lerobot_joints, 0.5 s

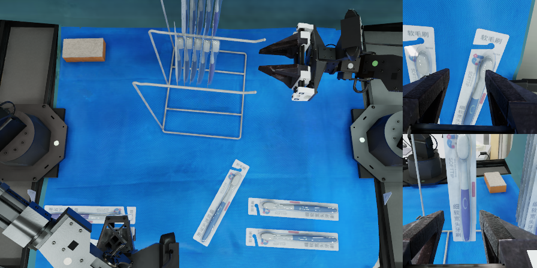R joints -35 -13 61 -38 -55 25, 129 -108 215, 8 100 -2, 100 -8 -2, 33. L joints -41 12 13 -1 69 -42, -251 185 82, 3 5 -100, -100 -3 -3, 33. Camera -162 28 768, 24 -1 -97, 0 -100 1
{"right_j1.pos": -35.2, "right_j2.pos": -12.9, "right_j3.pos": 61.2, "right_j4.pos": -38.5, "right_j5.pos": -54.7, "right_j6.pos": 25.2, "right_grip.pos": 52, "left_j1.pos": -40.7, "left_j2.pos": 12.1, "left_j3.pos": 12.6, "left_j4.pos": -0.9, "left_j5.pos": 68.8, "left_j6.pos": -42.0, "left_grip.pos": 51}

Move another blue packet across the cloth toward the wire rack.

{"right_j1.pos": -35.2, "right_j2.pos": -12.9, "right_j3.pos": 61.2, "right_j4.pos": -38.5, "right_j5.pos": -54.7, "right_j6.pos": 25.2, "right_grip.pos": 52, "left_j1.pos": -48.2, "left_j2.pos": 10.1, "left_j3.pos": 22.5, "left_j4.pos": -1.2, "left_j5.pos": 57.5, "left_j6.pos": -38.9, "left_grip.pos": 53}
